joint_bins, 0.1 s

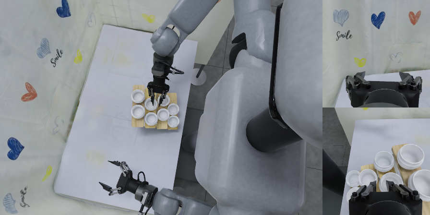R joints 51 10 -115 130 41 -21 -33, 256 -115 183, 0 57 -82, 100 1 0, 26. L joints 99 -73 -33 -129 -10 18 1, 408 209 214, 94 -15 -30, -16 -99 -2, 89. Camera 198 60 1029, 4 -19 -98, -98 -19 0

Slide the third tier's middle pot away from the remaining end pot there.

126 130 128 128 129 128 131 32 128 128 128 128 128 128 128 255
